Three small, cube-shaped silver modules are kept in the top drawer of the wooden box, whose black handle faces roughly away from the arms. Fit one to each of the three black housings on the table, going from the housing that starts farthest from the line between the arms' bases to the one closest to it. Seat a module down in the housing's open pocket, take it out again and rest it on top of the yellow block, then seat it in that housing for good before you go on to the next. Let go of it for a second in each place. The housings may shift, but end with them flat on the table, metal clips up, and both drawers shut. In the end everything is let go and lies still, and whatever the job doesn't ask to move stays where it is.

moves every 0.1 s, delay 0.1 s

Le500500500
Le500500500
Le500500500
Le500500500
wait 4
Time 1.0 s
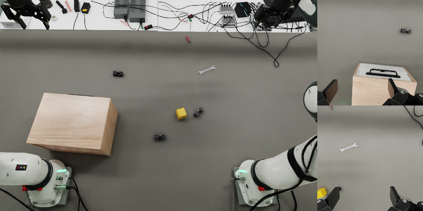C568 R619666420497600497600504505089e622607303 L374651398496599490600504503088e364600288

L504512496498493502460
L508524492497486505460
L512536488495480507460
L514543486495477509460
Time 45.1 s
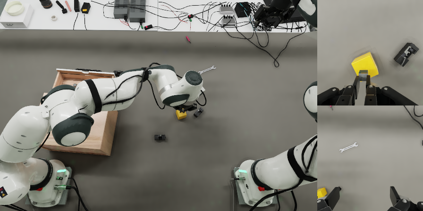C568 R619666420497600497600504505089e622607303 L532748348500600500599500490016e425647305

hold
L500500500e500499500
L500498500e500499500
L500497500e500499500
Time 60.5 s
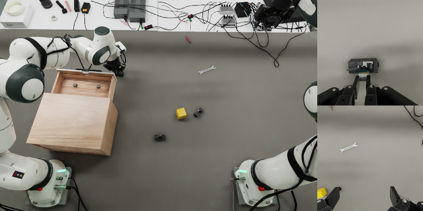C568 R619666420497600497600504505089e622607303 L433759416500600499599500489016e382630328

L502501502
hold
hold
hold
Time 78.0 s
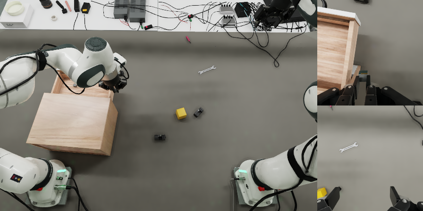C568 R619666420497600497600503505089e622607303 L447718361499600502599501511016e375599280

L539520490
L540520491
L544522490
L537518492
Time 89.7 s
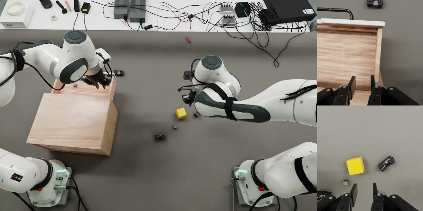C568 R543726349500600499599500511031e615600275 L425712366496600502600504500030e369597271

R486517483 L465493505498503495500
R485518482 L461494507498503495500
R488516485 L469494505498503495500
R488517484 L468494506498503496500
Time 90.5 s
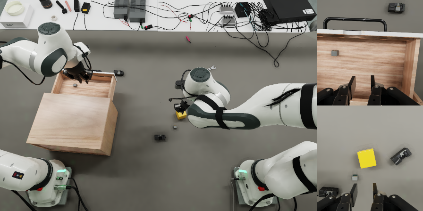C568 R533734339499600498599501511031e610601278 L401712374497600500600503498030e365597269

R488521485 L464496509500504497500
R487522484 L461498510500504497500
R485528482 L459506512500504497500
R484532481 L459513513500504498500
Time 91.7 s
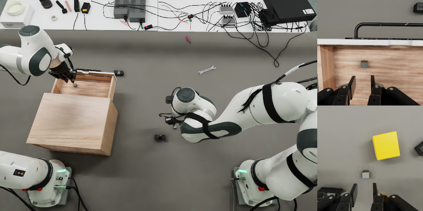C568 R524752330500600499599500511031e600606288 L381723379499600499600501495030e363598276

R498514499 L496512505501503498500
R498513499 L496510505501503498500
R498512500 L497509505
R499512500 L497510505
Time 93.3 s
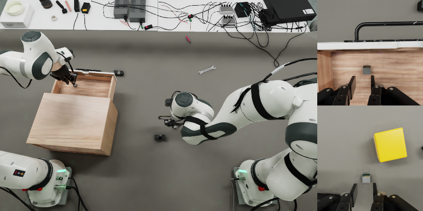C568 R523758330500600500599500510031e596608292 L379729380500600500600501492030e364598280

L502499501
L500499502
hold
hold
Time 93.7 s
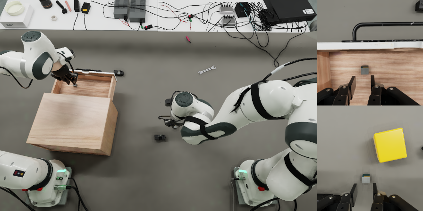C568 R524759330500600500599500510031e596608292 L380729380501600501600500493030e364598280

hold
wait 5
R500503499
R500508498
R500512498
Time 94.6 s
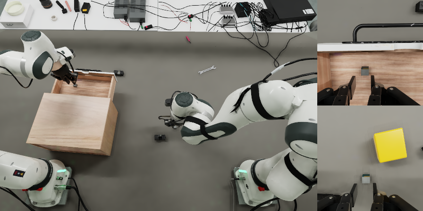C568 R523759330500600500599500511031e596608292 L380729381501600501600499493030e364598281

R500516497
R500515497
R500515497
R500513498
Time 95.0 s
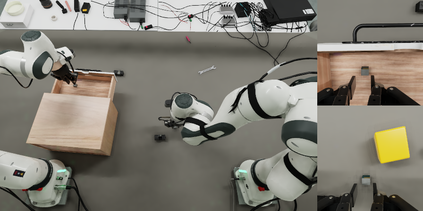C568 R523761329500600500599500511031e594609294 L380729381501600500600500493030e364598281

R500511499
R500510499
R499510500
R499510500
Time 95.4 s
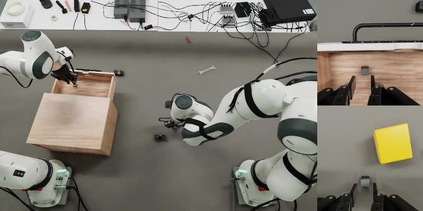C568 R524764329500600500599500511031e593611295 L380729380500600500600500493030e364598281

R499510500
R499508499
R498506500
R498504500
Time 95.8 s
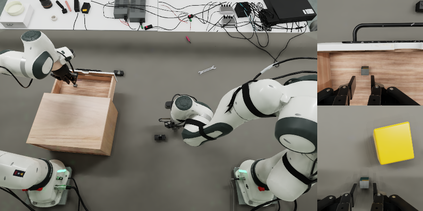C568 R524765329500600500599500511031e592611296 L380729380500600500600500493030e364598281

R498503500
R498503500
R499503500
R499503500
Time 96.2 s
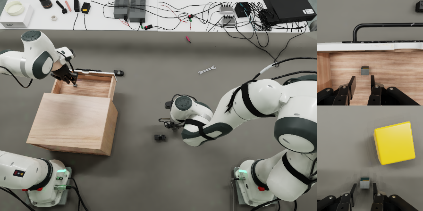C568 R524766329500600500599500511031e592611296 L380729380500600500600500493030e364598281

R499502500
hold
hold
hold
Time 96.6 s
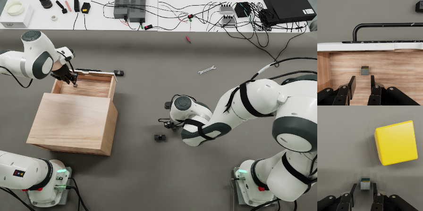C568 R523767329500600500599500510031e591612296 L380729380500600500600500493030e364598281

hold
R501499500500501500469
R501499500500501500469
R501499500500501500469
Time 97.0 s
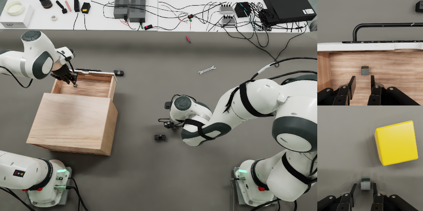C568 R523767329500600500600500510016e591612296 L380729380500600500600500493030e364598281

R501499500500500500484
R501499500500500500484
R501499500500500500484
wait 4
R501496499
R501492499
R502486499
R502479498
R509473499
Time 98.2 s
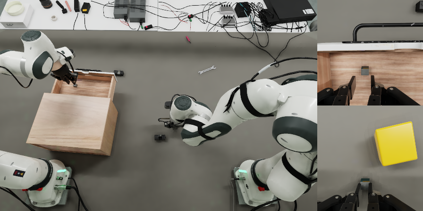C568 R523765330499600500600501510016e592611296 L380729380500600500600500493030e364598281

R517469499
R531471501499492499490
R543474503499484499490
R552479506498478499490
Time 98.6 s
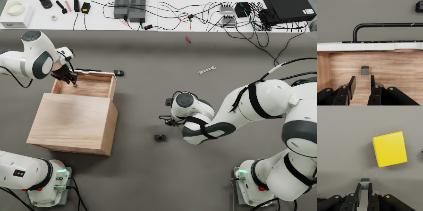C568 R525760332499600502599501512016e596609293 L380729380500600500600500493030e364598281

R555482508498475499490
R553484511498474499490
R550484513499474499490
R547485515499474499490
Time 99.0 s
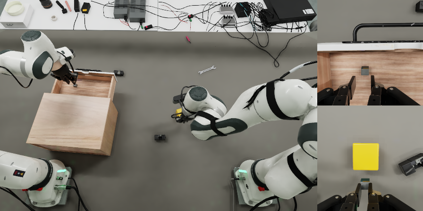C568 R538756337499600501594500535016e603605289 L380729380500600500600500493030e364598281

R545485517499474499490
R544486520498474499490
R541487520498475500490
R531490514498481500490
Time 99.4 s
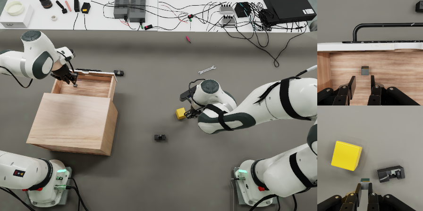C568 R550753345500600502581499558016e608603287 L380729380500600500600500493030e364598281

R527493510498487500490
R523496507498492500490
R521498505498494500490
R517498502498496500490
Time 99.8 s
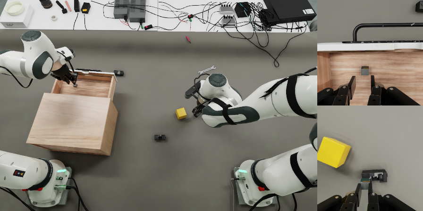C568 R557752350500600502573499568016e610602287 L380729380500600500600500493030e364598281

R514501500498497500490
R511504499498497500490
R510506498498498500490
R510508499
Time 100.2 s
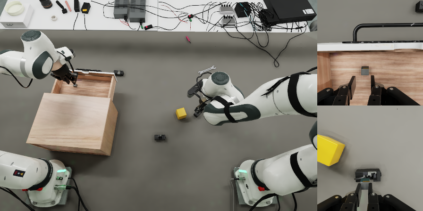C568 R560752352500600502573499569016e611602287 L380729381501600500600500493030e364598280

R508508499
R506510499498497501490
R505512499499497501490
R504513499499497501490
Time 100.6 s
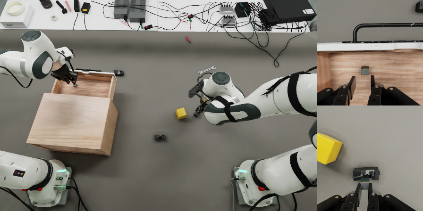C568 R562753352501600501573499569016e611603288 L380729380501600500600500493030e364598280

R503511499
R503509499
R503506500
R503505501
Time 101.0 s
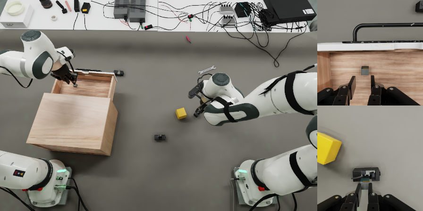C568 R562755352500600500573499569016e610603289 L380729380501600500600500493030e364598280

R503504501
R503504501
R503504500
R502503500
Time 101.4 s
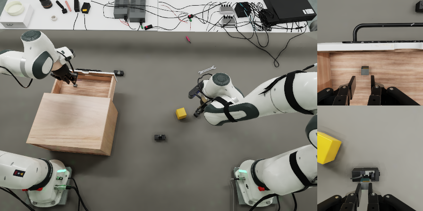C568 R562756352500600500571500570016e610603290 L380729380501600500600500493030e364598280

R501502499
hold
R499500498
R498499498
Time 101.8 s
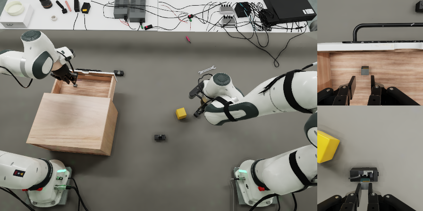C568 R562757352500600500571500571016e610604290 L380729380501600500600500493030e364598280

R498499498
R498499498
R499499499
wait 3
R500500499
R501502499
R501503499
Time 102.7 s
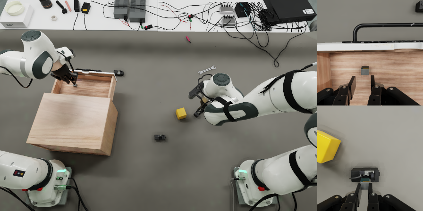C568 R562757352500600500571500570016e610604290 L380729380501600500600500493030e364598280

R501505499
R501506500
R501506500
R500507501
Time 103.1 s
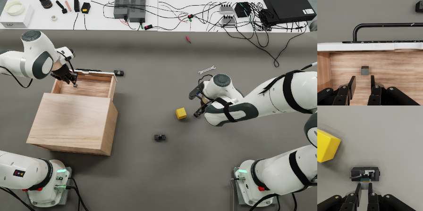C568 R563757351500600500571500570016e610604291 L380729380501600500600500493030e364598280

R500508501
R500507502
R500506502
R500505502
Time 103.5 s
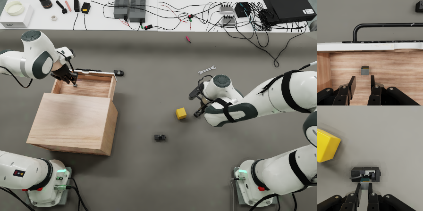C568 R562758351499600500571500570016e610604291 L380729380501600500600500493030e364598280

R500504502
R500503503
R501503503
R501502503
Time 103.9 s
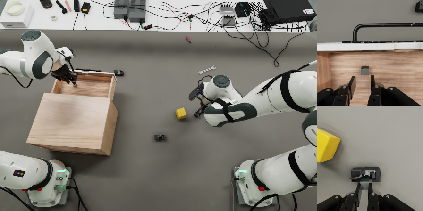C568 R562759351499600500571501570016e609604292 L380729380501600500600500493030e364598280

R500501503
R500500503
R500500503
R500499503
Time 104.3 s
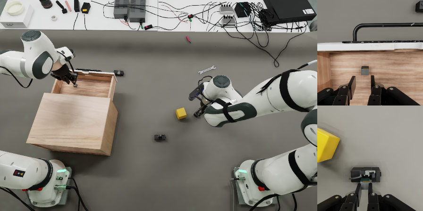C568 R563759351499600500571501571016e609604292 L380729380500600500600500493030e364598280

R500500502
hold
hold
hold
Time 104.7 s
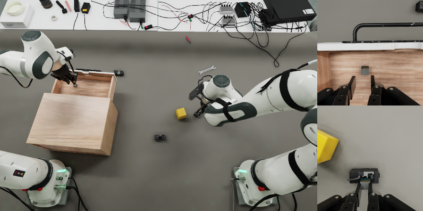C568 R563759352500600500571500571016e609604293 L380729380500600500600500493030e364598280

hold
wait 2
R499501499
R499502500
R499504500
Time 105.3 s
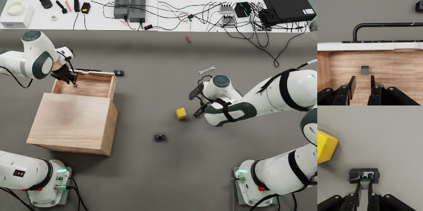C568 R563760352500600500571500570016e609605293 L380729380501600500600500493030e364598280

R499505500
R499506500
R498506501
R497506502
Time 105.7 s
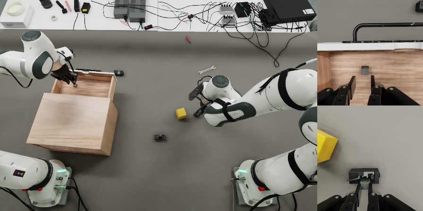C568 R563761352500600500571500570016e609605294 L380729380501600500600500493030e364598280

R497505503
R497505503
R497504502
R497503502
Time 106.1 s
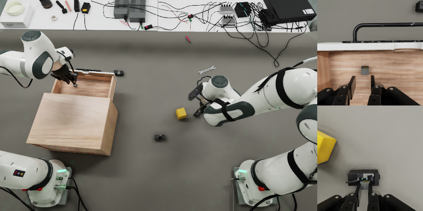C568 R563762352500600499571500570016e608606295 L380729380501600500600500493030e364598280

R497502501
R497501501
R498500501
R498500500
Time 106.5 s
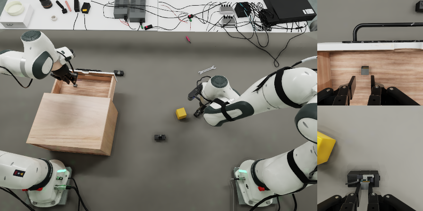C568 R562763352500600499571500570016e608606296 L380729380501600500600500493030e364598280

hold
hold
hold
hold
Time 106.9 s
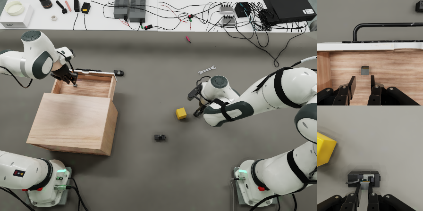C568 R562763353500600500571500570016e607606296 L380729380501600500600500493030e364598280

hold
hold
R501500499500500500515
R501500499500500500515
R501500499500500500515
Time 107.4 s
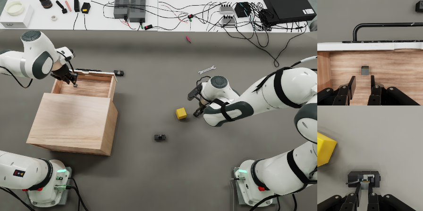C568 R562763353500600500571500570020e607606296 L380729380501600500600500493030e364598280

R501500499500500500507
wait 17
R501500499
R501500498
R501500498
R501500498
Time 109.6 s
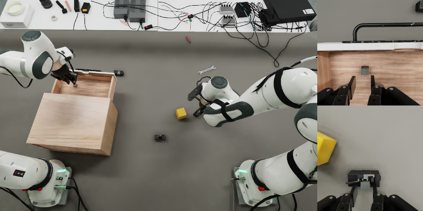C568 R562763352500600500571500570031e607606296 L380729380501600500600500493030e364598280

R501501499
hold
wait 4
R501501499500500500469
R500501499500500500469
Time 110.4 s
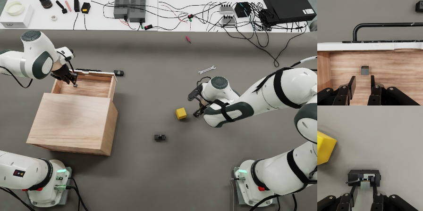C568 R562763352500600500571500570030e607606296 L380729380501600500600500493030e364598280

R501501499500500500470
R501502499500500500484
R501502499499500500484
R501502499499500499484
R501502499
R501502499
R501502499
R501502499
R502497498499501499490
R504492496499503499490
R503487496
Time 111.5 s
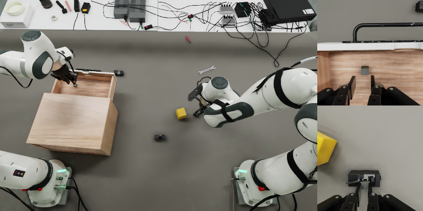C568 R562763352500600500571500570016e607606296 L380729380501600500600500493030e364598280

R503482497
R501478499
R497474502
R496475503
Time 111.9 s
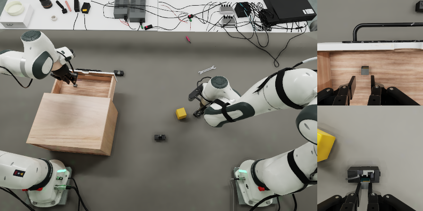C568 R563762351502600499572500569016e608605295 L380729380501600500600500493030e364598280

R494477503
R494481502
R494484501
R494486501
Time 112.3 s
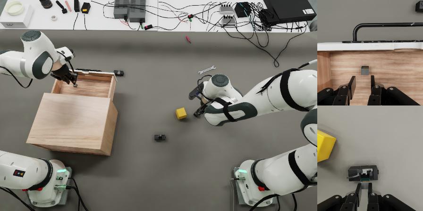C568 R564759352502600500572499569016e609604292 L380729380501600500600500493030e364598280

R494487500
R494487500
R494487500
R494488500
R495491500
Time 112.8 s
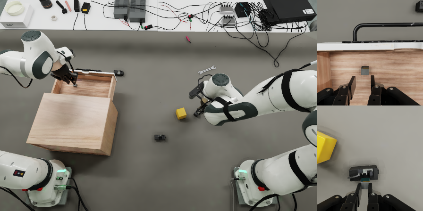C568 R563757352501600499574499568016e610604291 L380729380501600500600500493030e364598280

R498495500
hold
R501502500
R502504500
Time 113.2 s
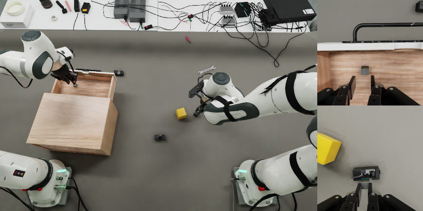C568 R562755352500600500573500568016e611603289 L380729380501600500600500493030e364598280

R501504500
R501503501
R500503501
R500502502
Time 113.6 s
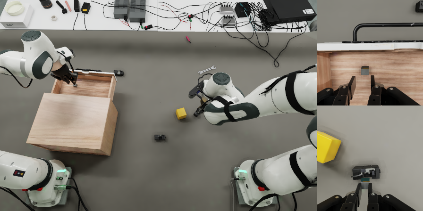C568 R562755352500600500573500569016e611603289 L380729380501600500600500493030e364598280

R499502501
R499502501
R499502501
R498502501
R499502501e499501502
R500500500e500500500
Re500500499
Re500500499
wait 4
R500500501500499500490
R499502502501498500490
R499503502501497501490
R498504502501496501490
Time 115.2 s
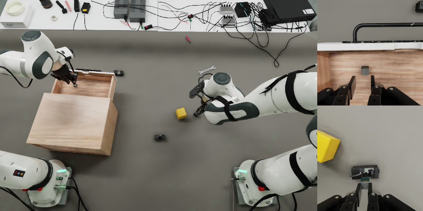C568 R563755352500600500572500569016e611603289 L380729380501600500600500493030e364598280

R499506502500496500490
R500507501
R500507501
R499507502
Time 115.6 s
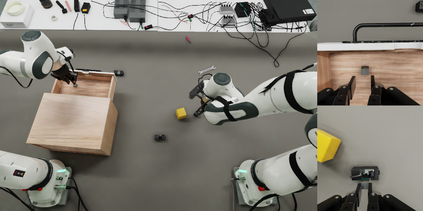C568 R563756352500600500570500572016e610603290 L380729380501600500600500493030e364598280

R499507502
R499507502
R499505502
R499503503
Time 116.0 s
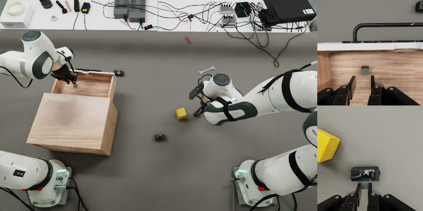C568 R563758352500600499570501572016e610604291 L380729380501600500600500493030e364598280

R499502503
R499501503
R499501503
R499501503
R499501503
R499501503
R499501502
hold
